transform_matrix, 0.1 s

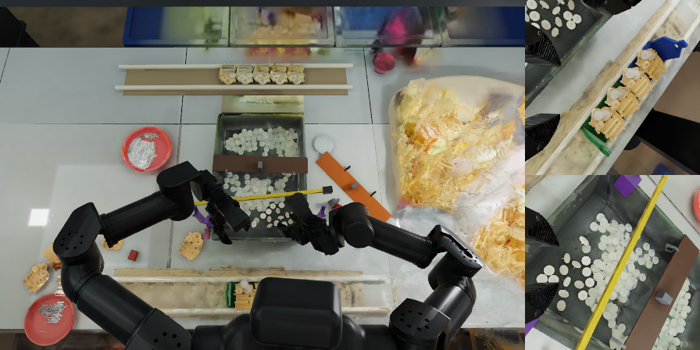R 353 -26 184, 37 36 -86, 60 -80 -8, 41. L 305 137 234, -37 -26 -89, -64 77 4, 55. Camera 74 59 1389, 35 0 -94, 0 -100 0
right matrix: 0.711 0.599 0.368 0.353 0.485 -0.797 0.360 -0.026 0.509 -0.077 -0.857 0.184; gripper: 0.041
left matrix: -0.674 -0.639 -0.371 0.305 -0.584 0.768 -0.262 0.137 0.452 0.040 -0.891 0.234; gripper: 0.055

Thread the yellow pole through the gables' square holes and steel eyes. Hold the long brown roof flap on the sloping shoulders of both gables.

right matrix: 0.649 0.673 0.355 0.368 0.545 -0.737 0.400 -0.013 0.531 -0.066 -0.845 0.189; gripper: 0.042
left matrix: -0.620 -0.713 -0.327 0.341 -0.649 0.700 -0.298 0.126 0.442 0.028 -0.897 0.240
